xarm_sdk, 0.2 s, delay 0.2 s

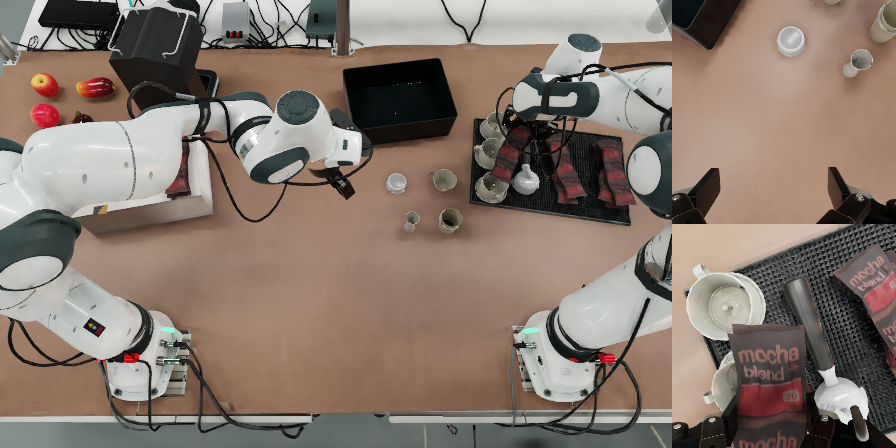R 532 -486 132, 0 3 -100, -48 -88 -3, 57. L 330 34 252, 15 -16 -98, -78 -62 -1, 89. Camera -191 18 1187, 40 1 -92, 0 -100 -1
right.set_servo_cartesian([532.2, -486.4, 132.4, -178.5, 0.7, -28.8])
right.set_gripper_position(537)
left.set_servo_cartesian([329.8, 33.8, 251.6, -179.2, -12.6, -51.7])
left.set_gripper_position(846)

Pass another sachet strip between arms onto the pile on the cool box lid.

right.set_servo_cartesian([499.9, -417.7, 158.0, -180.2, 0.0, -35.4])
right.set_gripper_position(163)
left.set_servo_cartesian([329.2, 11.1, 242.6, -180.0, -12.3, -53.4])
